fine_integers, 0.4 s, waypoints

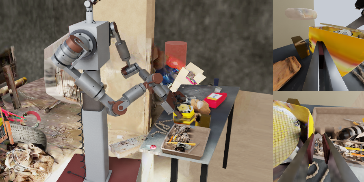R 581 -56 114, 64 1 -77, -9 -99 -9, 14. L 597 78 119, 58 -78 -23, -80 -60 1, 0. Base. Camera 576 -1790 908, -15 93 -34, 99 16 0
58101,-5582,11431,-28964,1733,-10496,1426,59666,7764,11868,18817,-9305,14827,0,0,0,0

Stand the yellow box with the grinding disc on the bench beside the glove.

58136,-816,10027,-29089,2099,-10486,1636,60478,12417,10745,18531,-9571,14766,0,-1,-4,21
